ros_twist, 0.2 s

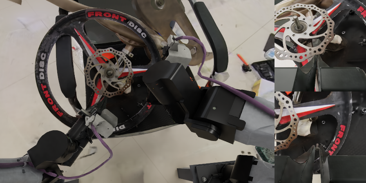R 271 -80 614, 79 13 -60, -3 -97 -25, 8. L 251 66 583, 81 -59 -5, -53 -68 -51, 2. Camera 57 3 1044, 42 -8 -90, -9 -99 5

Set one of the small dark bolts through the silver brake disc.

right_twist: {linear: {x: 0.046, y: 0.071, z: 0.067}, angular: {x: 0.34, y: 0.54, z: -0.10}}
right_gripper: {position: 0.000}
left_twist: {linear: {x: 0.000, y: 0.000, z: 0.000}, angular: {x: 0.00, y: 0.00, z: 0.00}}
left_gripper: {position: 0.002}
